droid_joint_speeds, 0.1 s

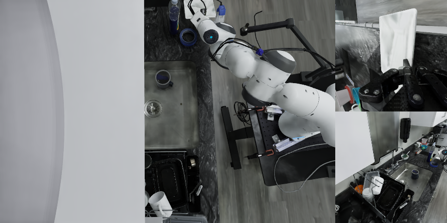R joints -20 70 -47 -95 -7 181 -19, 369 -708 55, -8 -75 -66, 7 66 -75, 8. Camera 667 31 1205, -1 -18 -98, -99 15 -1

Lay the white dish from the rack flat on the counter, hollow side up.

[0.01, 0.00, -0.01, -0.01, 0.01, 0.01, 0.00, 0.45]
